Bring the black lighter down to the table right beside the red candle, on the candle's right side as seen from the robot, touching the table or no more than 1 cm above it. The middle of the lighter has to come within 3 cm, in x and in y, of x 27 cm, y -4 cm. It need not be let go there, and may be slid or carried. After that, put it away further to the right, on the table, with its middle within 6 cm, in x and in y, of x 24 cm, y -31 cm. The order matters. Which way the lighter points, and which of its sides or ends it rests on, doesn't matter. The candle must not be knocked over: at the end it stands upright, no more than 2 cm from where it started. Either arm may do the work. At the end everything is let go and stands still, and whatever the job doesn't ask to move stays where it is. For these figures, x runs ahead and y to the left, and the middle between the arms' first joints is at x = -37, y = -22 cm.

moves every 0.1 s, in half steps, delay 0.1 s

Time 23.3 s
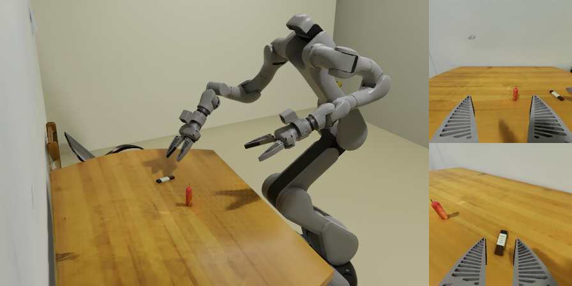C520 R455690710450565442423499564058e554646814 L537657642412535469467498594119e684607712

done
